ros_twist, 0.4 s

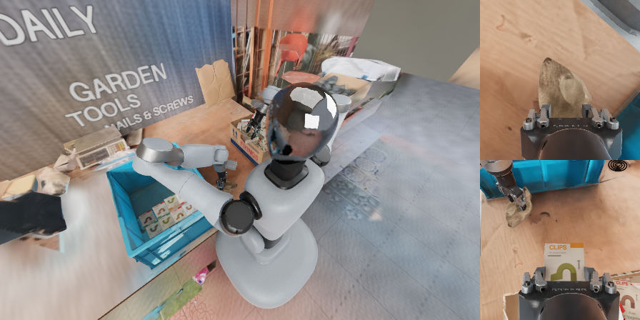R 457 -264 254, 9 43 -90, 97 -23 -1, 63. L 355 32 65, -1 0 -100, -62 79 1, 51. Camera -190 343 991, 52 -43 -74, -63 -77 0

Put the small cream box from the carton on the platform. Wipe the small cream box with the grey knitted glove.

right_twist: {linear: {x: -0.114, y: 0.198, z: -0.126}, angular: {x: 0.00, y: -0.02, z: 0.54}}
right_gripper: {position: 0.022}
left_twist: {linear: {x: -0.024, y: 0.011, z: 0.065}, angular: {x: 0.01, y: 0.00, z: -0.30}}
left_gripper: {position: 0.010}
